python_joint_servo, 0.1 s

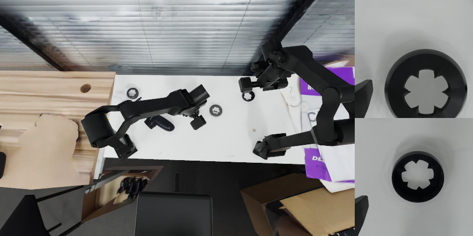R joints -54 92 64 -62 0 0, 267 -278 68, -1 0 -100, 12 -99 0, 85. L joints -5 100 55 -27 0 0, 184 5 13, 16 -27 -95, -85 -52 0, 80. Camera -26 53 723, 24 4 -97, 1 -100 -3
right.servo_j([-0.946, 1.602, 1.109, -1.088, -0.003, -0.001])
right.gripper.move(0.085)
left.servo_j([-0.085, 1.737, 0.962, -0.475, 0.003, -0.004])
left.gripper.move(0.080)

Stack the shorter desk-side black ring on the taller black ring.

right.gripper.move(0.086)
left.servo_j([-0.070, 1.680, 1.017, -0.587, 0.003, -0.005])
left.gripper.move(0.079)
